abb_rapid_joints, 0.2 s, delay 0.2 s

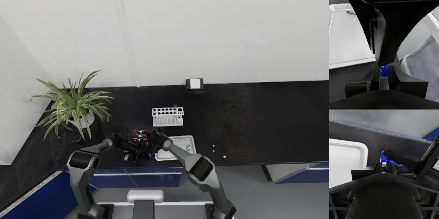R joints 46 120 -99 9 64 29, 297 53 94, 4 21 -98, -24 95 20, 7. L joints -11 116 -61 -60 61 -52, 294 71 46, -16 -74 -65, -98 17 6, 12. Camera -56 -58 921, 63 2 -77, 0 -100 -3
T_ROB_R: MoveAbsJ [46.4,120.0,-98.9,9.1,64.3,29.0], vmax, fine, tool0;
T_ROB_R: g_MoveTo 7.4;
T_ROB_L: MoveAbsJ [-11.0,116.5,-61.2,-60.2,61.4,-52.1], vmax, fine, tool0;
T_ROB_L: g_MoveTo 12.0;

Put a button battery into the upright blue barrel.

T_ROB_R: MoveAbsJ [46.3,121.5,-99.0,9.1,64.3,29.0], vmax, fine, tool0;
T_ROB_R: g_MoveTo 4.1;
T_ROB_L: g_MoveTo 0.0;
